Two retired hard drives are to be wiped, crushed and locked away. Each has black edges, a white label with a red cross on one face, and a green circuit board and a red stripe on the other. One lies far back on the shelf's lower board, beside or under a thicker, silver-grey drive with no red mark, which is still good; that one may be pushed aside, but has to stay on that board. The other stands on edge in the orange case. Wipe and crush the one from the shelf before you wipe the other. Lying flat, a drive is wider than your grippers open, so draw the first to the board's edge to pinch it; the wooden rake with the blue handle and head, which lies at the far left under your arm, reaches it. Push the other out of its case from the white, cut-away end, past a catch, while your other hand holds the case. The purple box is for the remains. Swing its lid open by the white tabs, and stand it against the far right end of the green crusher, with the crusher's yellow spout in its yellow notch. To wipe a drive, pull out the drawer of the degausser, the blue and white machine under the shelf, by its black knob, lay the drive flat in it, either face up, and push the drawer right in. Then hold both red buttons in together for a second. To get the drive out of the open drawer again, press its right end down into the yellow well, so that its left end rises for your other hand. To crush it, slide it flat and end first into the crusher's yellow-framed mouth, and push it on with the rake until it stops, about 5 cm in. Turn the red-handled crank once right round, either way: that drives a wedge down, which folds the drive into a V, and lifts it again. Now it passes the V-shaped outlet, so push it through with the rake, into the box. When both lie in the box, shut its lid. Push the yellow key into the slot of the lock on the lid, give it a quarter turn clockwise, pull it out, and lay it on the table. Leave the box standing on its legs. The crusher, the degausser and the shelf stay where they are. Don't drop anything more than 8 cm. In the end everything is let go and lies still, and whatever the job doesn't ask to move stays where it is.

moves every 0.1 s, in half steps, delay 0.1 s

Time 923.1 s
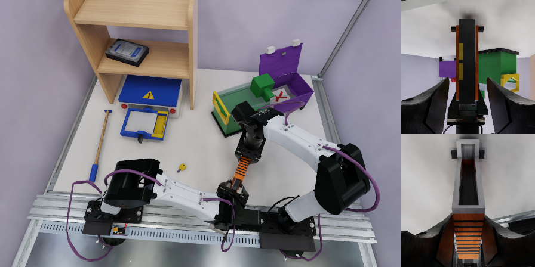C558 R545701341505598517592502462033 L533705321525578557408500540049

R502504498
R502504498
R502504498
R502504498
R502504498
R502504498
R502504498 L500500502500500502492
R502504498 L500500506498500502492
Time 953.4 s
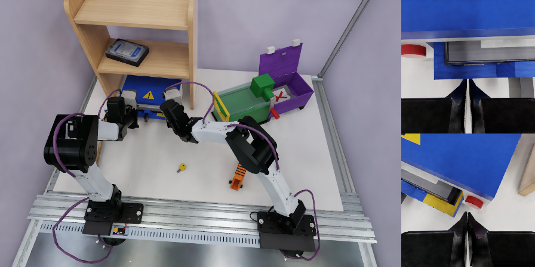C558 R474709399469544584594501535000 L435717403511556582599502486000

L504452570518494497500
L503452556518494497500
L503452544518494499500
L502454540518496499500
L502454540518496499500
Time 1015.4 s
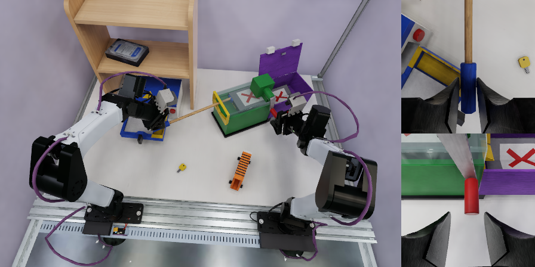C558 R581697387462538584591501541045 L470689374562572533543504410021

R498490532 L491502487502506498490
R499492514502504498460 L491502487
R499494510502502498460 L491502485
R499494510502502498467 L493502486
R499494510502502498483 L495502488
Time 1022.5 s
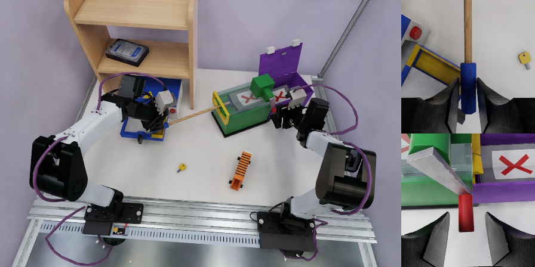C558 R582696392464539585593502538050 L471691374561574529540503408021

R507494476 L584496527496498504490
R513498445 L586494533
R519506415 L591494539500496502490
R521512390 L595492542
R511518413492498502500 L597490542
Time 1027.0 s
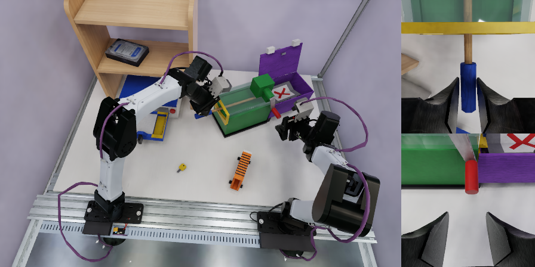C558 R585695379463538585591499540051 L511691390553581524538503408021

L494504494
L496504494
L496504496
L498502496
hold
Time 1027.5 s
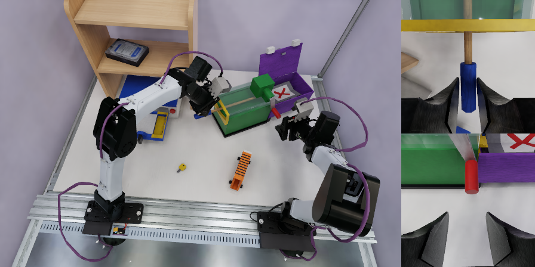C558 R585695379463538585591500540051 L511691389552582524538503408021

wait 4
L494500496498500502490
L486500493496500504490
L477502489496500506490
L475500489
L475496491
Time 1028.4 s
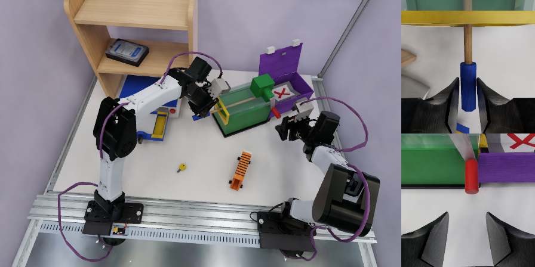C558 R585695379463538585591500540051 L509692388549584523539502408021

L475494491
L471494488500502502490
L467492486
L465488486
L465488486
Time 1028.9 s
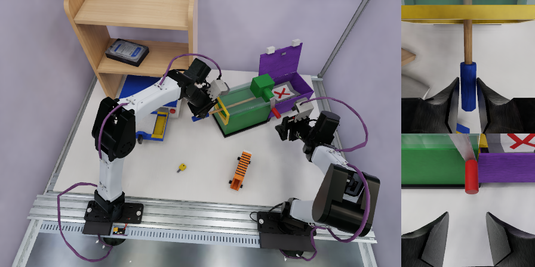C558 R585695379463538585591500540051 L509693388550584523539503408021

L465486486
L465486486
L467486484
L467486484
L467486484
L467486484
L467486484
L477484489498500498490
L488484493500500494490
L488484495500500494490
L494484496500500492490
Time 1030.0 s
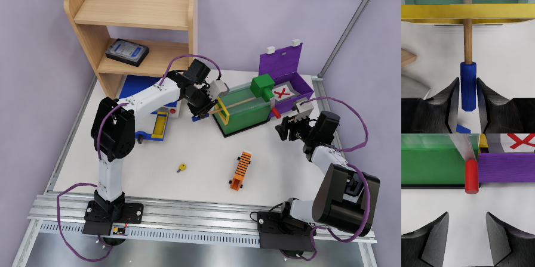C558 R585695379463538585591500540051 L509693388550583524538504408021

L500482498499500490490
L504482500501500488490
L508482502503500486490
L514482503500500494490
L518482507494500504490
L518480507494500504490
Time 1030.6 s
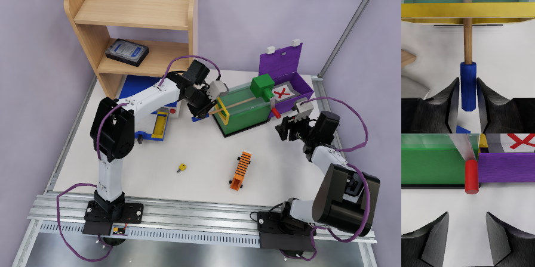C558 R585695379463538585591500540051 L509693388551583524538503408021

L514486507
L510498501
L512500501
L512500501
L512500501
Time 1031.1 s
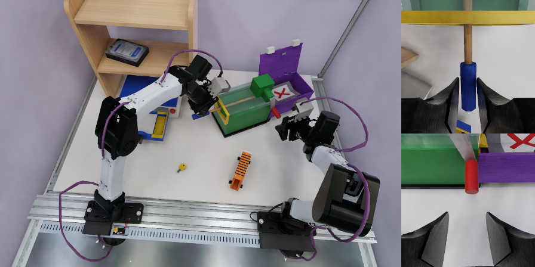C558 R585695379463538585591500540051 L509691389548585522539502408021

L512500503
L512500503
L510500503
L508498504
L506496504
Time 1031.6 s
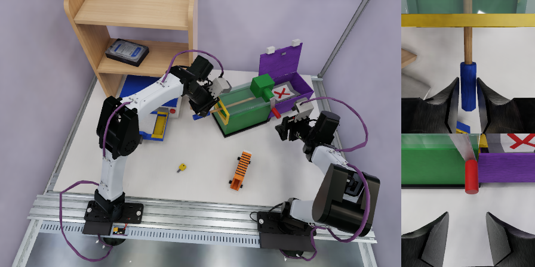C558 R585695379463538585591500540051 L510692389548585521539502408021

L504496506
L504496506
L504496506
L504496506
L504496506
L504496504
L502496504
L502496504
L502496502
L502496502
L502496502
hold
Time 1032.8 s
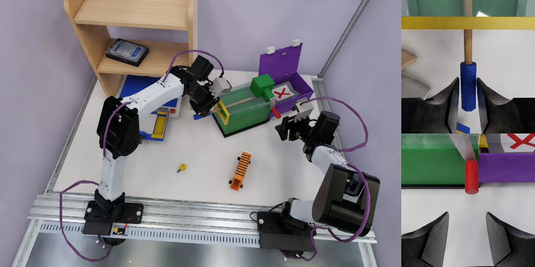C558 R585695379463538585591500540051 L510692389548585522539502408021

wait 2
L492498496500500502490
L486498493498500506490
L477498489498500506490
L471498488498500506490
L467498486498500506490
L465500482498500506490
L461498480498502506490
L457496479498500506490
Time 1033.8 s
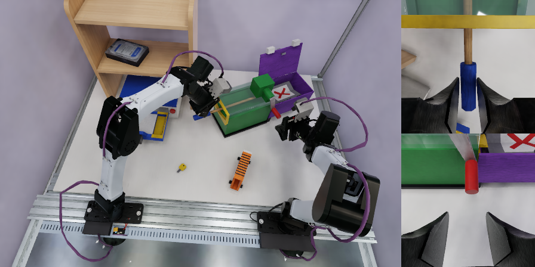C558 R585695379463538585591500540051 L510692389548585522539501408021

L459496482498500506490
L463496486498500506490
L467496488498502506490
L469496488498502506490
L471496488498502506490
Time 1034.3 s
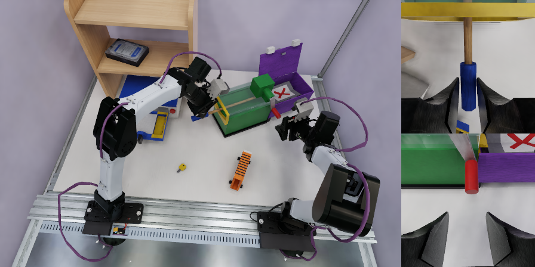C558 R585695379463538585591500540051 L508692388548585522539502408021

L471496488498500506490
L473496488498500506490
L481498489
L490500495
L496504498
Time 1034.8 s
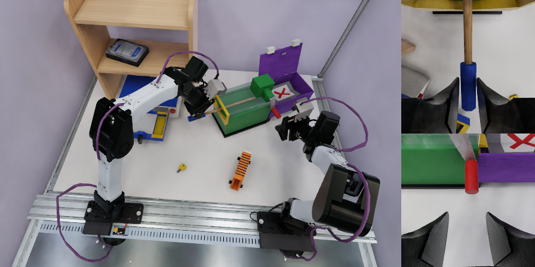C558 R585695379463538585591500540051 L505691387547586521538502408021

L500504500
L500504500
L500504500
L500504498
L500504498
L500504498
L500504500
L500504498
hold
L500504498
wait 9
L473500490498500498490
L445500477500500496490
L430496472
L424480473504502492490
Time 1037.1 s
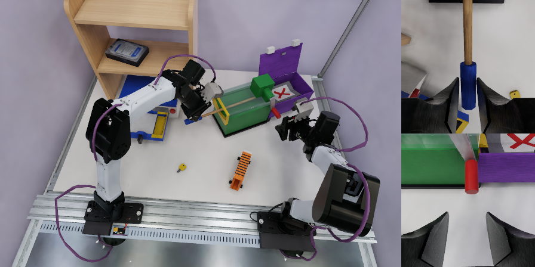C558 R585695379463538585591500540051 L499694384544588520539501408021

L431470480507504488490
L430474476507506488490
L459474488507506486490
L461474490509506485490
L459474486507508486490
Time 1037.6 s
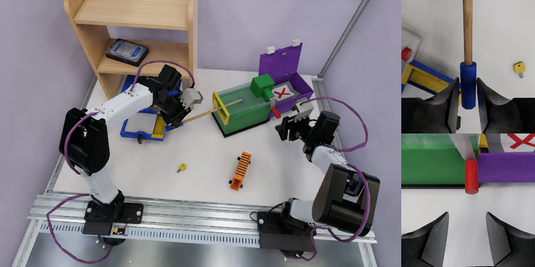C558 R585695379463538585591500540051 L482693377543588520541501409021

L442480475505508488490
L455474487507508488490
L455472485509508487490
L455478479507510488490
L440484470505510488490
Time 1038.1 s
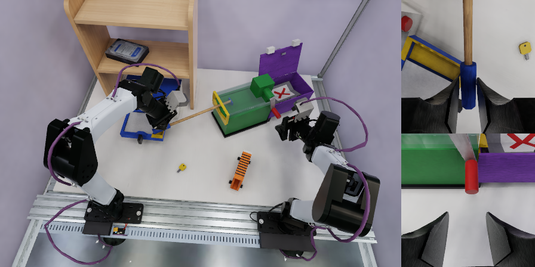C558 R585695379463538585591500540051 L470693373543588521542501409021

L453482477503508488490
L453478477505510488490
L452480475505510488490
L440482468503510488490
L454482475503508490490
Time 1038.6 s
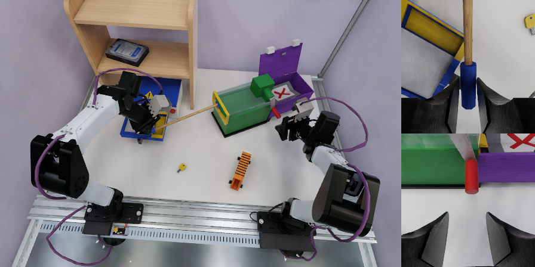C558 R585695379463538585591500540051 L456692367544587522542501409021

L473456482503508490490
L485434485503506488490
L485410485503500488490
L490412499509500487490
L498404500509498487490
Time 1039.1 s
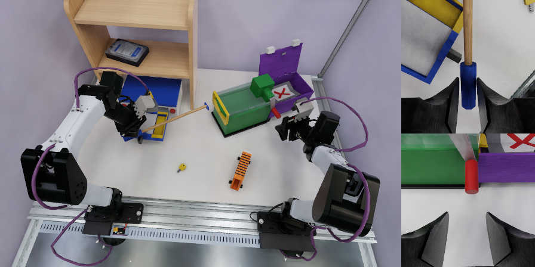C558 R585695379463538585591500540051 L446686362543588521544500410021

L504404496505498488490
L500392498503494488490
L502408502503494488490
L496414494501488488490
L489420487497484488490
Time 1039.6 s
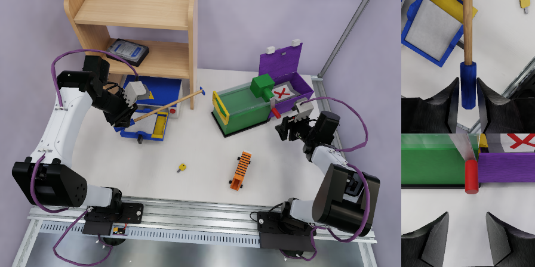C558 R585695379463538585591500540051 L443669362542587527547504412021

L481408487497478488490
L490424493499482488490
L477438485499472488490
L462452476497462488490
L467458484499466490490
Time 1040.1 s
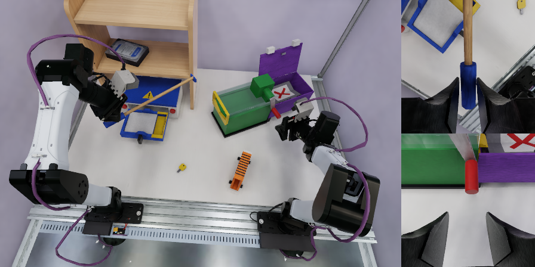C558 R585695379463538585591500540051 L438658359540586531558503419021

L459456482506462492490
L455460479508460494490
L438468474508450494490
L428474472508444496490
L430482474508444496490
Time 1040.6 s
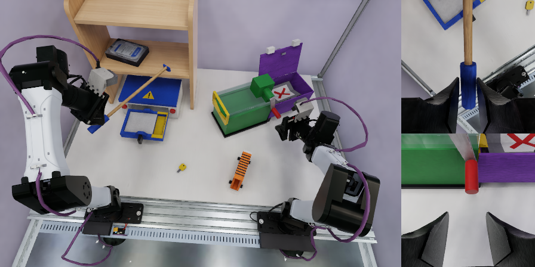C558 R585695379463538585591500540051 L427654353531586540578501438021

L432492474506446496490
L430512474504446496490
L428524476504446496490
L437546486506454498490
L446556499510464499490
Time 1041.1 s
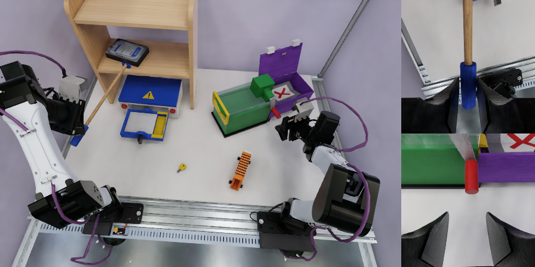C558 R585695379463538585591500540051 L413656345515587547595499470021

L450566509512470501490
L457568517514478503490
L459570525516482505490
L466570528516488507490
L470548532518490507490
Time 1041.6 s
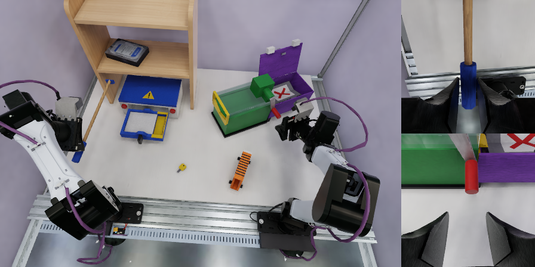C558 R585695379463538585591500540051 L408673340510588546599496486021

L468548532519490509490
L466552530519490509490
L466564526516490507490
L470550526514492505490
L468538530514492507490
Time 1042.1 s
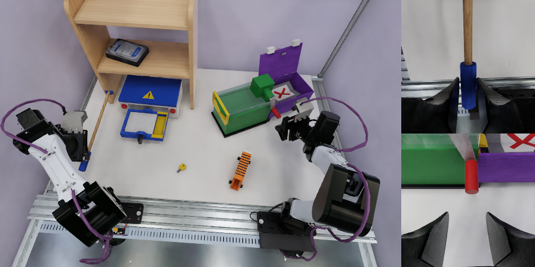C558 R585695379463538585591500540051 L407689340507588547600497492021

L468530532517494509490
L472528530516494507490
L474524526514494507490
L474514528514494507490
L476508528514494505490
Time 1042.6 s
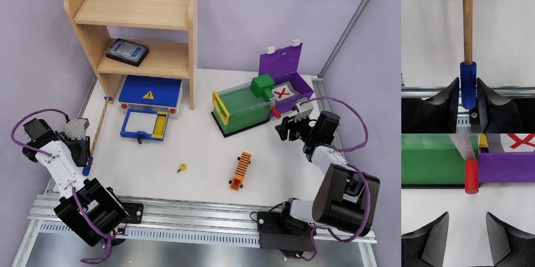C558 R585695379463538585591500540051 L405698340505588548600498494021

L478506525514494505490
L479506523512494503490
L481506523512496503490
L481506523512496503490
L481502523512496503490
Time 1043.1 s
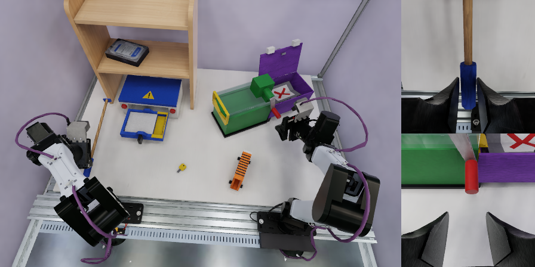C558 R585695379463538585591500540051 L404702340503587549600499496021

L483496521512496503490
L485490523510498503490
L485488523510498503490
L487488521510498501490
L487488521510498501490
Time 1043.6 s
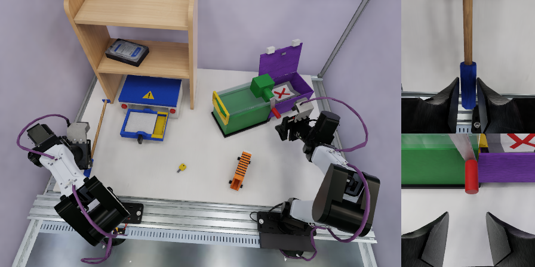C558 R585695379463538585591500540051 L403703340502587550600500497021

L489490521510498501490
L493490516508500500490
L497492514506500500490
L498492508
L498492506
